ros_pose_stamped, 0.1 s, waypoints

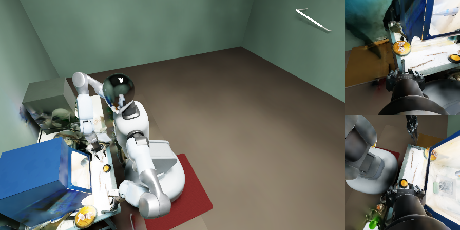R 280 -91 165, -9 31 -95, 96 28 0, 45. L 283 282 85, 52 -13 -85, -24 -97 -1, 40. Camera 41 835 1366, -28 -68 -68, -93 38 0
right_pose: {position: {x: 0.2799, y: -0.0910, z: 0.1651}, orientation: {x: -0.592, y: -0.789, z: -0.098, w: 0.129}}
right_gripper: {position: 0.0446}
left_pose: {position: {x: 0.2830, y: 0.2818, z: 0.0849}, orientation: {x: 0.953, y: -0.119, z: 0.276, w: 0.031}}
left_gripper: {position: 0.0396}

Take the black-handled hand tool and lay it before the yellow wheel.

right_pose: {position: {x: 0.2805, y: -0.0912, z: 0.1650}, orientation: {x: -0.593, y: -0.789, z: -0.098, w: 0.129}}
left_pose: {position: {x: 0.2782, y: 0.2808, z: 0.0942}, orientation: {x: 0.954, y: -0.118, z: 0.275, w: 0.033}}
left_gripper: {position: 0.0395}
